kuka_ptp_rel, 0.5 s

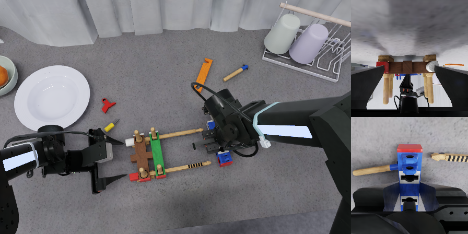R joints 14 116 53 -16 2 16, 326 -178 45, 15 1 -99, 4 100 2, 32. L joints 1 140 76 -30 59 98, 362 98 33, -8 -85 -52, 99 -11 2, 88. Camera 157 6 756, 36 -11 -92, -29 -96 1

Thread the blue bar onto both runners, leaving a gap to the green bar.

R: PTP_REL {A1 0.90, A2 1.04, A3 -1.04, A4 2.08, A5 0.76, A6 3.44}
R: GRIP(0.0)
L: PTP_REL {A1 -0.37, A2 -0.07, A3 -0.24, A4 0.74, A5 -0.05, A6 -0.43}
L: GRIP(89.6)
